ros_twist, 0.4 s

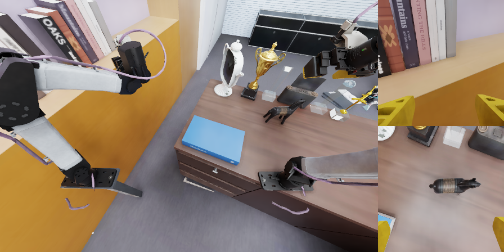R 275 -449 306, 49 -1 -87, -1 -100 1, 94. L 444 287 272, 76 65 -1, 65 -76 -1, 55. Camera -107 -6 545, 57 0 -82, 2 -100 1

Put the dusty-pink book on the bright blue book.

right_twist: {linear: {x: 0.000, y: 0.000, z: 0.000}, angular: {x: 0.00, y: 0.00, z: 0.00}}
right_gripper: {position: 0.094}
left_twist: {linear: {x: 0.095, y: 0.113, z: 0.019}, angular: {x: 0.00, y: 0.00, z: 0.29}}
left_gripper: {position: 0.054}
